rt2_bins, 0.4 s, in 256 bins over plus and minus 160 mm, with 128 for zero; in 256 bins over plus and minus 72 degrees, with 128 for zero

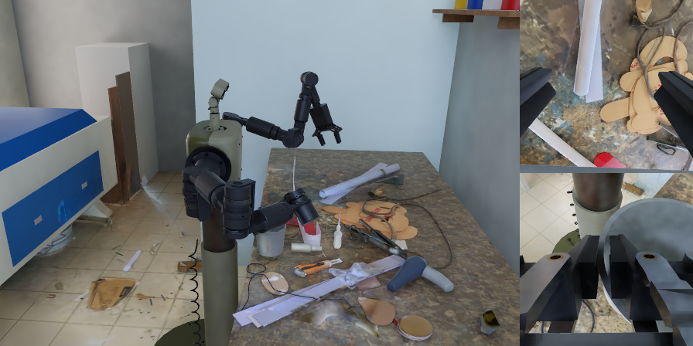R 239 -233 120, -38 62 -68, 80 59 9, 8. L 553 409 263, 38 0 -92, 76 -57 31, 78. Base. Camera 339 -1721 887, -6 94 -34, 100 6 0

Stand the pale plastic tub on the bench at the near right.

0 129 128 115 128 128 128 245 128 128 128 128 128 128 0 128 128 128
